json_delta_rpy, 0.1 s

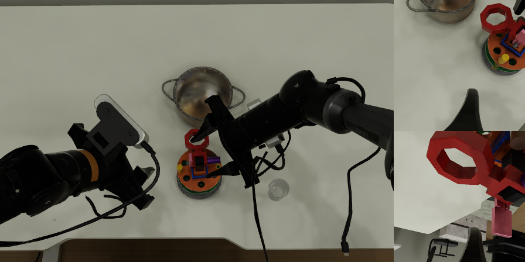R 248 -14 156, -19 67 -72, -89 -43 -17, 61. L 214 104 227, 39 -39 -83, -69 -72 1, 58. Camera 6 -3 885, 37 1 -93, 3 -100 0

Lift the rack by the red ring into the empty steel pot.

{"right": {"position": {"x": 1.9, "y": 2.4, "z": 0.0}, "rotation": {"roll": -3.2, "pitch": -4.7, "yaw": 6.6}, "grip": 0.62}, "left": {"position": {"x": 6.1, "y": 11.6, "z": 3.6}, "rotation": {"roll": -1.0, "pitch": -1.1, "yaw": 1.8}, "grip": 0.59}}
